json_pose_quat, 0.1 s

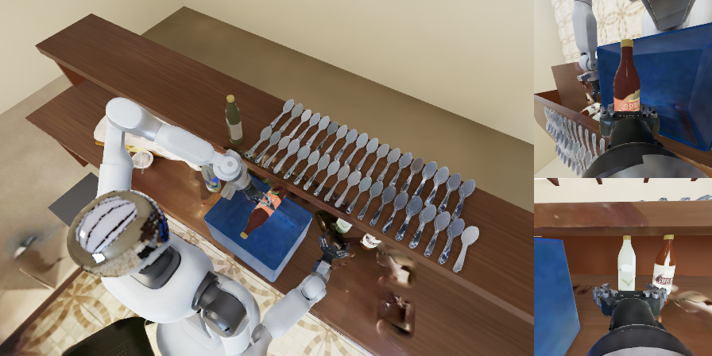R 534 -415 126, 98 -3 -17, -3 -100 0, 102. L 408 -98 303, 13 -50 -85, 7 86 -50, 71. Camera -18 -346 1373, 44 26 -86, 51 -86 0
{"right": {"position": [0.534, -0.415, 0.126], "rotation": [0.009, 0.766, -0.009, 0.643], "gripper": 0.102}, "left": {"position": [0.408, -0.098, 0.303], "rotation": [0.071, 0.017, 0.963, -0.260], "gripper": 0.071}}

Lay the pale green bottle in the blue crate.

{"right": {"position": [0.538, -0.416, 0.125], "rotation": [0.010, 0.766, -0.009, 0.643]}, "left": {"position": [0.406, -0.101, 0.299], "rotation": [0.072, 0.017, 0.962, -0.261], "gripper": 0.030}}
